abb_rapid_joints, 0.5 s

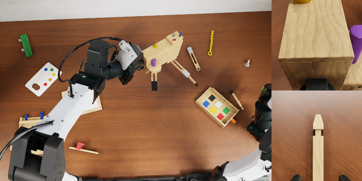R joints -35 106 54 -49 28 110, 158 -462 17, -40 -29 -87, -60 80 1, 30. L joints -19 97 65 -2 37 22, 405 0 196, 42 -79 -45, -88 -48 1, 14. Camera 27 32 896, 37 -2 -93, -5 -100 0
T_ROB_R: MoveAbsJ [-35.3,105.7,54.4,-48.9,28.2,109.6], vmax, fine, tool0;
T_ROB_R: g_MoveTo 30.0;
T_ROB_L: MoveAbsJ [-19.0,97.1,64.5,-1.8,36.5,22.0], vmax, fine, tool0;
T_ROB_L: g_MoveTo 14.3;

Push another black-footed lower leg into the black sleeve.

T_ROB_R: MoveAbsJ [-35.6,105.8,54.0,-47.8,28.6,108.6], vmax, fine, tool0;
T_ROB_R: g_MoveTo 29.7;
T_ROB_L: g_MoveTo 0.0;
